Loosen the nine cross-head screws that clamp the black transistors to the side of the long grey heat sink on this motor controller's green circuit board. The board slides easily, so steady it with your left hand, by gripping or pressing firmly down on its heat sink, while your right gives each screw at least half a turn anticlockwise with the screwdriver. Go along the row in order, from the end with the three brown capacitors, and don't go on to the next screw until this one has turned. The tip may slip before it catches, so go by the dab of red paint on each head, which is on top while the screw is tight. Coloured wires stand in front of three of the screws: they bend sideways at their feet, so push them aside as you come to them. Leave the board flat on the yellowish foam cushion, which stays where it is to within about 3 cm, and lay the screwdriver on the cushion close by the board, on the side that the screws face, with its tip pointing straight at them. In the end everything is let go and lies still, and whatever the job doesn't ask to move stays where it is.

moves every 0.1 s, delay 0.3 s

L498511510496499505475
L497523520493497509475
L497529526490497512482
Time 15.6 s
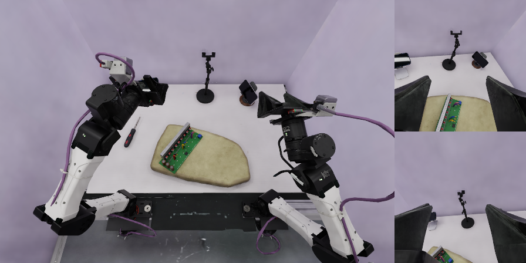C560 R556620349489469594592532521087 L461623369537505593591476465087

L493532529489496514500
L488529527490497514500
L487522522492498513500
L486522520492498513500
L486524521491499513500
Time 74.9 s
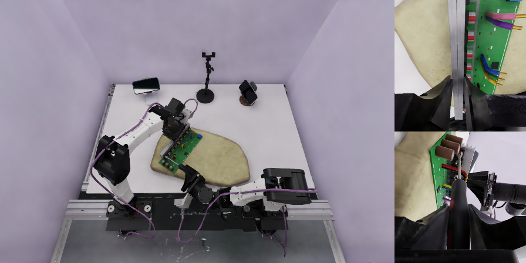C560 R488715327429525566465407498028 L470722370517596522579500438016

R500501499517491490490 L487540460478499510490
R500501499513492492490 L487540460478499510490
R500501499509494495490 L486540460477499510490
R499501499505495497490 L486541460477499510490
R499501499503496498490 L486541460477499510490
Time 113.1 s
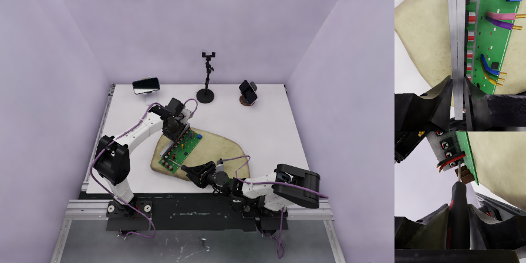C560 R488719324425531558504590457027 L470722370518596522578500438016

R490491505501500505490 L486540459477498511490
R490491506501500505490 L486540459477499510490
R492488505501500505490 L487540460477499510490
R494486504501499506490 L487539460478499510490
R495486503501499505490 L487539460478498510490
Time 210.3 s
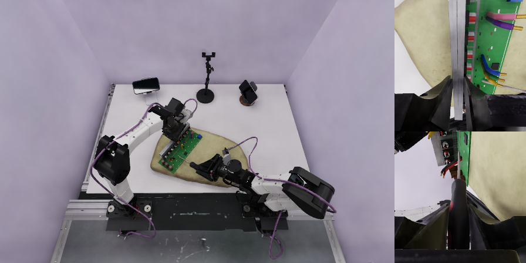C560 R498719328417529547514593467027 L470722370517596522578500438016

R493494505497500506490 L488539459478499510490
R492496505499499504490 L488539460477499510490
R491495506500499504490 L488540459477499510490
R490493506501499504490 L488540459477499510490
R489490507502499504490 L487539459477498510490
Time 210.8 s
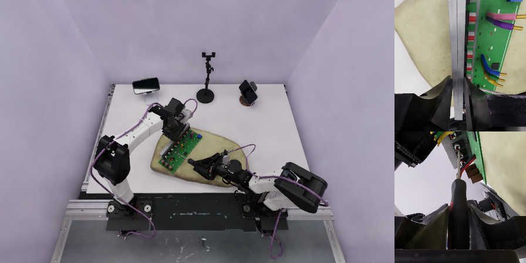C560 R496717330415524548501590456027 L470722370517596522578500438016

R488490508502499504490 L488539460477499510490
R488490507502499504490 L488539460477499510490
R489492507502499504490 L487539459477499510490
R489493506502499503490 L487540458477499510490
R489493506502498503490 L487540459477499510490
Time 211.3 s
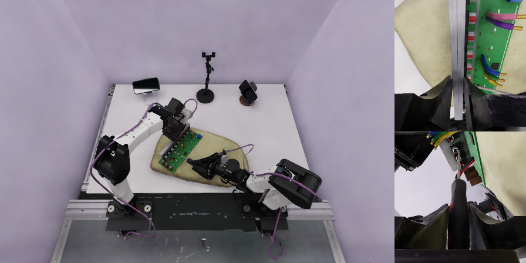C560 R495717331415524548500590455027 L470722370517596522578500438016

R488492507502498503490 L487539459477499510490
R488493507502498503490 L488539460477499510490
R488493507502499503490 L488539459478499510490
R490492506502499504490 L487539459477499510490
R491492505502499504490 L487539459477499510490
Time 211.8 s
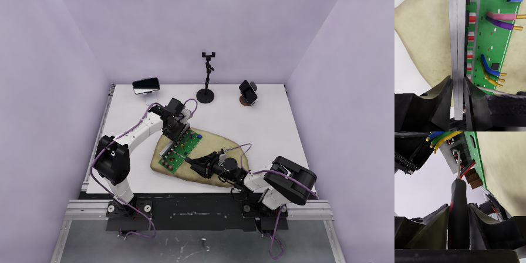C560 R493718333415524548501589455027 L470722370517596522578500438016

R492491503502498504490 L487539460477498510490
R500500500500500500490 L487539459477499510490
L487539459477499510490
R501500500 L487539459477499510490
L488539459477499510490
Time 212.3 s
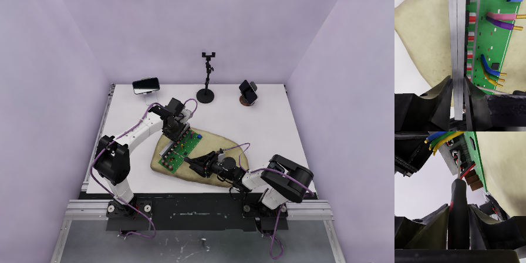C560 R492718333415525547501589455027 L470722370517596522578500438016

R503500498501500501490 L487539459477499510490
R506501497501499502490 L487539459477499510490
R506501497 L487539459477499510490
R505496496503499503490 L488539459478499510490
R505496495503498501490 L487539459477499510490
R506494495504498501490 L488539460478499510490
R507493495504498500490 L488540459477499510490
R505495495504498500490 L488539460477499510490
R505498494505497497490 L488539460477499510490
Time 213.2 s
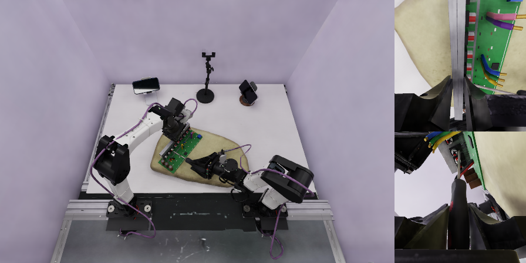C560 R494718332415523548499590456027 L470722370517596522578500438016

R505501494506497495490 L487539459477499510490
R507500493508496494490 L487540458477499510490
R507500493509496494490 L487540459477499510490
R506503494507496494490 L488539460478499510490
R504504495509495491490 L488539460477499510490
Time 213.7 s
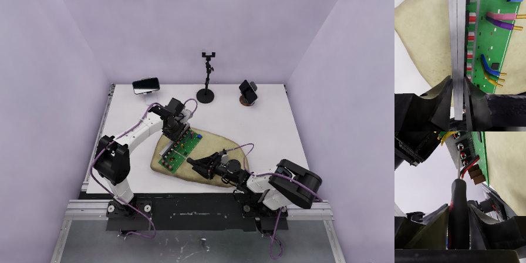C560 R496715330414520548500593462027 L470722370517596522578500438016

R504503497511494488490 L488539460478499510490
R503500498513494488490 L488539459477499510490
R501500500524492481490 L487539459477499510490
R498502501535489473490 L487539460477498510490
R498504502544487467490 L487539459477499510490
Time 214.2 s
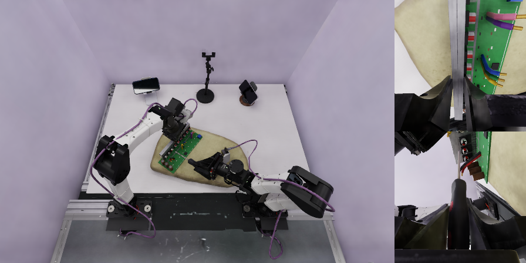C560 R498714328414521547509596473027 L470722370517596522578500438016

R499505502549485463490 L487539459477499510490
R501509502551485461490 L487539459477499510490
R501512502552485459490 L487539459477499510490
R502510503545488464490 L487539459477499510490
R502507506539491470490 L487539459477499510490
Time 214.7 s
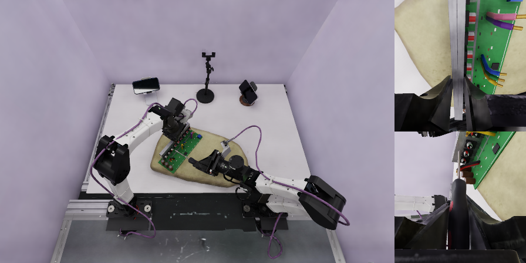C560 R498713329415527546540590520027 L470722370517596522578500438016

R502503508517497487490 L488539459478499510490
R501500508498502501490 L487539459478499510490
R499496507483506513490 L488539460478498510490
R498495505474508519490 L488540459477499510490
R497497502469508523490 L487541459477499510490
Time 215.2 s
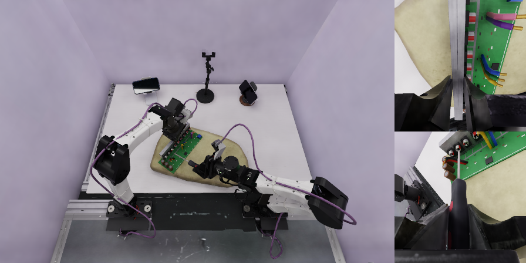C560 R499716328419534547557562554027 L470722370517596522578500438016

R496499499467507524490 L488540460477499510490
R495498499466507525490 L488539460477499510490
R495494499466507526490 L488540459477499510490
R495491500466508528490 L487539459477498510490
R495490500466508528490 L487539459477499510490
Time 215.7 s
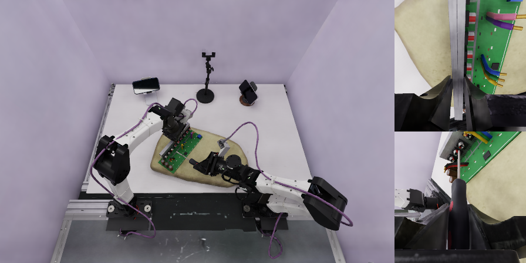C560 R499716329418532547546586522027 L470722370517596522578500438016

R496491501466508528490 L488539459477499510490
R496489502467508528490 L487539459477499510490
R496488505470508526490 L487539459477499510490
R495488506473507525490 L487539459477499510490
R494488507482505519490 L487539459477499510490
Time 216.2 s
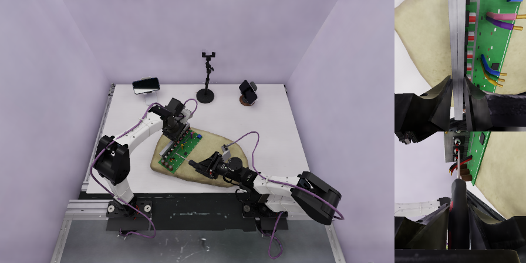C560 R498716328415527546520596480027 L470722370517596522578500438016

R494490506490503513490 L487539459477499510490
R495491506496501508490 L487539459477499510490
R495492506499500506490 L488539459478499510490
R494496506499500504490 L488539459477499510490
R492496506500500503490 L488539460477498510490
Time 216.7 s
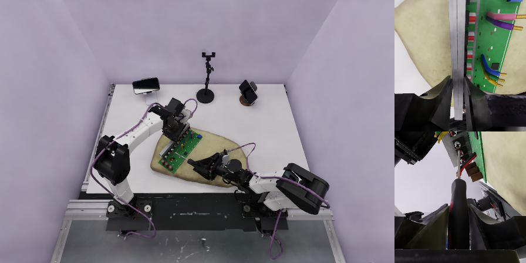C560 R496715330414522546500591458027 L470722370517596522578500438016

R491495507501499503490 L487540460477499510490
R491492508502500503490 L487539459477499510490
R490491509502499504490 L487540459477499510490
R489491508502499504490 L487539459477499510490
R489492509502499504490 L487539459478499510490
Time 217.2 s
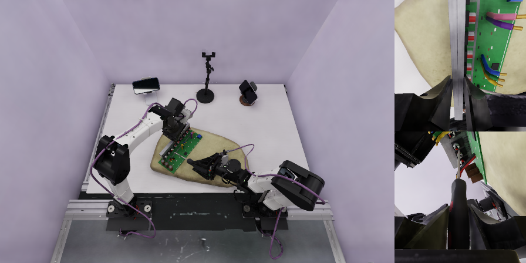C560 R495716330415523546500590455027 L470722370517596522578500438016

R489493508502500503490 L488539459478499510490
R490492509502500503490 L488539460478499510490
R490492509502500504490 L488540459477499510490
R489492509502499503490 L487540459477498510490
R500500500500500500490 L488539460477499510490
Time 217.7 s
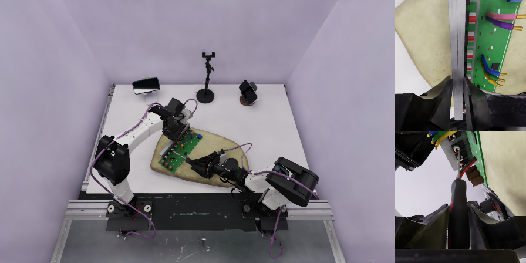C560 R493717332414523546500590456027 L470722370517596522578500438016

R500500500500500500490 L487540460477499510490
R501500500 L488540459477499510490
L487539459477499510490
L487539459478499510490
R503501499502498499490 L488539459477499510490
